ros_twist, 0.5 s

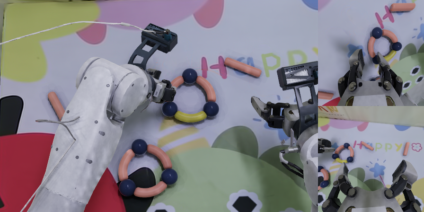R 461 -238 146, 82 12 -57, 14 -99 -1, 126. L 521 -10 51, 31 -42 -85, -53 -82 21, 37. Camera 133 23 1036, 33 -2 -94, -5 -100 0

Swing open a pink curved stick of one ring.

right_twist: {linear: {x: 0.000, y: 0.000, z: 0.000}, angular: {x: 0.00, y: 0.00, z: 0.00}}
right_gripper: {position: 0.126}
left_twist: {linear: {x: 0.016, y: -0.024, z: -0.053}, angular: {x: 0.05, y: 0.09, z: -0.04}}
left_gripper: {position: 0.036}
